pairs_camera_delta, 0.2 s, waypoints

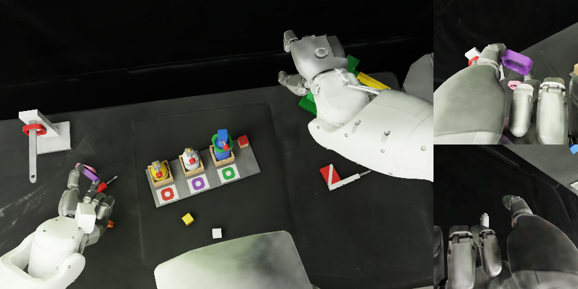R 146 -170 815, -14 -11 99, -20 98 8, 39, tips -55 -70 201, -51 -118 200, -27 -76 100, -7 -79 93, 14 -82 84. L -283 65 889, 14 -92 37, 29 40 87, 51, tips -51 66 198, -50 129 198, -26 77 98, -6 78 94, 16 80 88. Camera 1028, 0 -33 -94

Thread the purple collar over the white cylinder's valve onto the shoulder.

R: position x=+0 y=+0 z=+0 grip=+3 thumb thumb_x=+0 thumb_y=+0 thumb_z=+0 index index_x=+0 index_y=+0 index_z=+0 little little_x=+0 little_y=+0 little_z=+0 | L: position x=+28 y=-15 z=-2 rotation rx=+3.4 ry=-2.6 rz=+8.8 grip=-45 thumb thumb_x=+0 thumb_y=+0 thumb_z=+0 middle middle_x=+0 middle_y=+0 middle_z=+0 little little_x=+0 little_y=+0 little_z=+0
